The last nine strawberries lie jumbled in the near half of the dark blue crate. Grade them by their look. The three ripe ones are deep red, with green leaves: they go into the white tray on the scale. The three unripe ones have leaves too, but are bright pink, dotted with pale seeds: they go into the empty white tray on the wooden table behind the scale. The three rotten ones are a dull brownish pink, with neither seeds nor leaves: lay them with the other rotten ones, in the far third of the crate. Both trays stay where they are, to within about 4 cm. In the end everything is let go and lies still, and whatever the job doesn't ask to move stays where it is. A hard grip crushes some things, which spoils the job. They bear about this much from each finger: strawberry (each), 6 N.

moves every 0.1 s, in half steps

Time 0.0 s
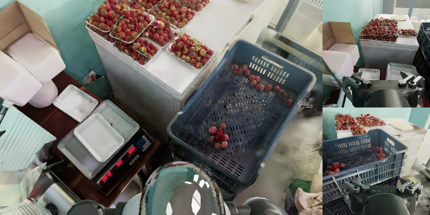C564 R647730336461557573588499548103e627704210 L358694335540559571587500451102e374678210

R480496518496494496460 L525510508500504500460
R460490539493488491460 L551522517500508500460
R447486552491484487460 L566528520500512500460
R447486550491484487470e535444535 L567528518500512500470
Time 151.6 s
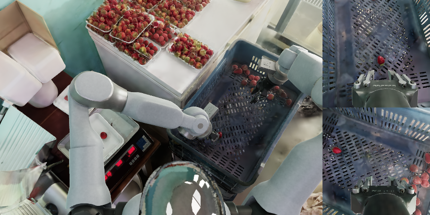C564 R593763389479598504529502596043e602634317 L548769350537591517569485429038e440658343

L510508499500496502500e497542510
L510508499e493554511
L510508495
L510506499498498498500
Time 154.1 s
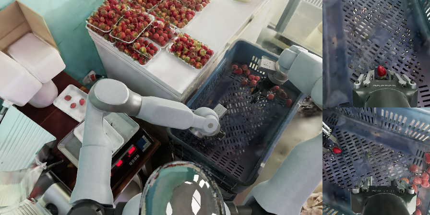C564 R593763389479598504529502596043e602634317 L558782356536592517566488426038e449675346

L504510500500500500495
L504510500500500500495
L504512500500500500495
L504512500500500500495
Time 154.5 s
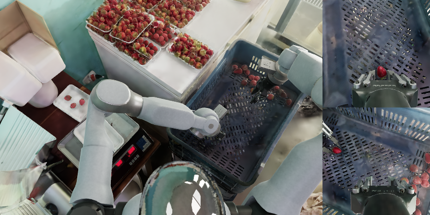C564 R593763389479598504529502596043e602634317 L558784357536592518566488426033e450676346

L504512500500500500495
L504508500500502500495
L502504500500502500495e508494499
hold
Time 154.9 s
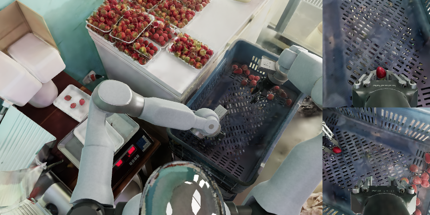C564 R593763389479598504529502596043e602634317 L559785357536592517566488426027e450676346

hold
hold
hold
L500500500500500500505
L500500500500500500505
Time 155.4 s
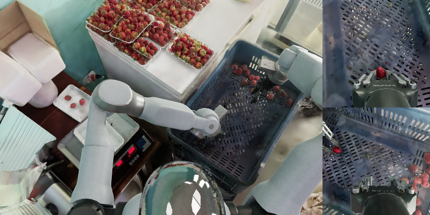C564 R593763389479598504529502596043e602634317 L559785357536592517566488426027e451676346

L500500500500500500496
L500500500500500500494
L500500500500500500495
hold
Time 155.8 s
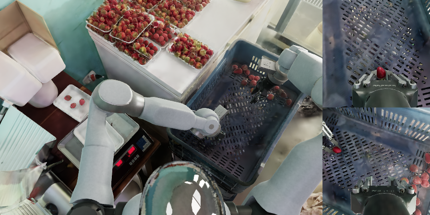C564 R593763389479598504529502596043e602634317 L559785357536592517566488426025e451675346

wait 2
L500482500
L498464500
L496440498
L491430493
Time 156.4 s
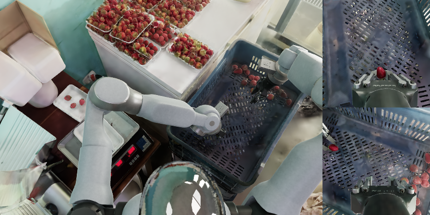C564 R593763389479598504529502596043e602634317 L558777357536592517566488426025e449670345

L489420491
L485416489
L491448491
L498482496e492504501
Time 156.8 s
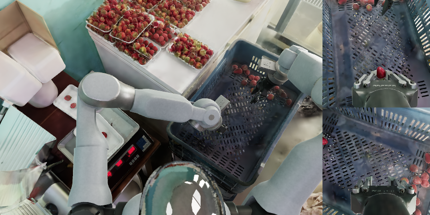C564 R593763389479598504529502596043e602634317 L556764356536591518566488426025e445662344

L496502496e496514504
L500502498
L500500498
hold
hold
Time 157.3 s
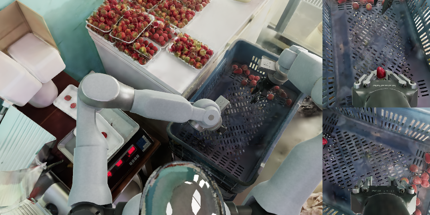C564 R593763389479598504529502596043e602634317 L556764355536592517566488426025e443664344

hold
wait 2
L468478497500498502500
L436458494
L416438495502498502500
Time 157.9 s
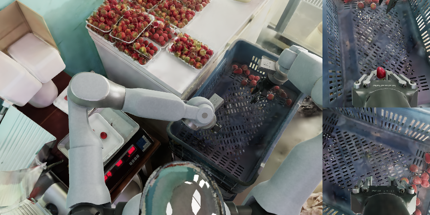C564 R593763389479598504529502596043e602634317 L550761355535592518567489427025e438661343

L409436488
L409434486500500502500
L409436486500500504500
L411436488e421436445
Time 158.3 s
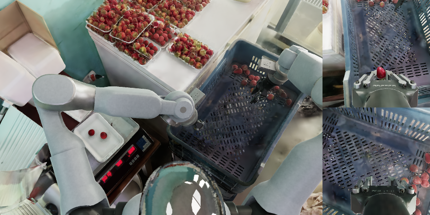C564 R593763389479598504529502596043e602634317 L530748353533593518568490427025e419652336

L411436490502498502500e421432435
L420448491
L435460490
L439472491500500502500e455460446
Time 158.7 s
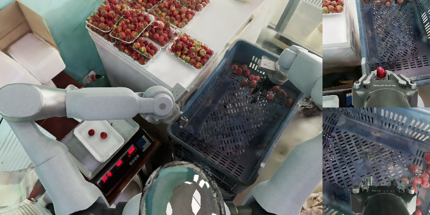C564 R593763389479598504529502596043e602634317 L513736352532593519569491428025e404641323

L436474492500498502500e465440437
L432482494
L430488496500498504500
L430500492e493428423
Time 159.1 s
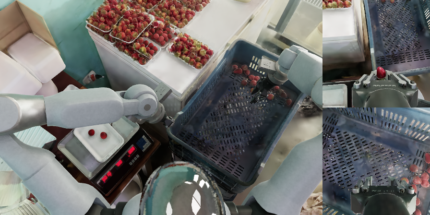C564 R593763389479598504529502596043e602634317 L500733350530593518569492428025e397630309

L428504498502498504500
L428516494
L432520492500498502500e476484452
L437528490e479490460
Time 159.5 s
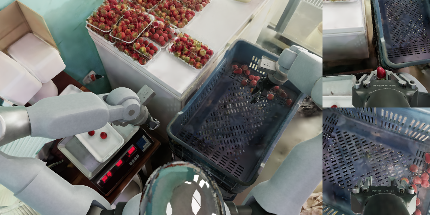C564 R593763389479598504529502596043e602634317 L488735350529594519570493429025e394624299

L438532492500496502500
L440536493
L442536493498498502500
L445538491e488496473
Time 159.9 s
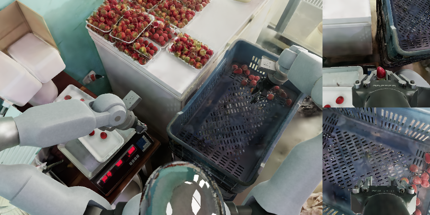C564 R593763389479598504529502596043e602634317 L474743349527594520571494430025e385629293

L445538491498498502500e495486471
L438536492
L442536493
L445538491500496502500e490498475
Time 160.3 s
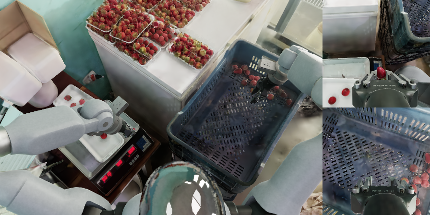C564 R593763389479598504529502596043e602634317 L462750348526595520572495430025e381631287

L445538491e504482478
L440536493
L440536495
L442536497500496500500e503490486
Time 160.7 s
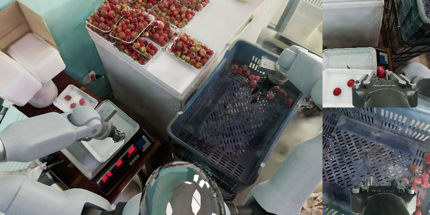C564 R593763389479598504529502596043e602634317 L451758346525595520572496431025e379631283

L440536497e518472496
L436536496500498504500
L438538498
L442538501500496502500e509492509
